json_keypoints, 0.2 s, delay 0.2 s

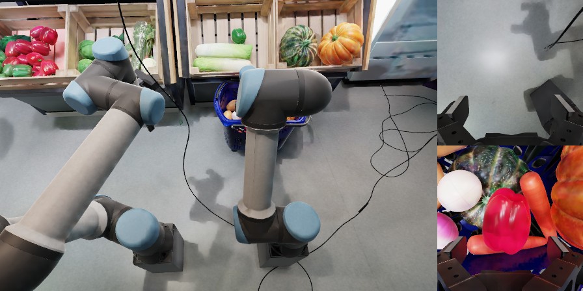R 608 -180 311, 7 -13 -99, -9 -99 12, 85. L 331 252 619, 0 0 -100, -65 -76 0, 85. Camera -200 4 1271, 54 -1 -84, -4 -100 -1
{"right": {"points": [600.1, -165.3, 429.4, 613.1, -128.7, 304.4, 603.2, -232.1, 316.9]}, "left": {"points": [330.3, 252.1, 739.1, 296.6, 211.9, 619.1, 365.0, 291.5, 619.1]}}

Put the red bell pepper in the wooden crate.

{"right": {"points": [600.3, -168.8, 401.0, 613.0, -132.1, 276.0, 602.9, -235.5, 288.4]}, "left": {"points": [330.2, 252.1, 739.0, 296.6, 211.9, 619.0, 365.0, 291.5, 619.0]}}
